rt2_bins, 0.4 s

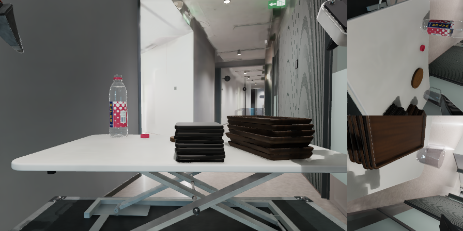R 347 -306 181, 80 14 -59, 58 11 81, 88. L 351 292 184, 80 -17 -58, 57 -12 81, 88. Camera -34 -10 107, 100 1 -4, 1 -100 0

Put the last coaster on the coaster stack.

0 128 128 128 128 128 128 0 128 128 128 128 128 128 0
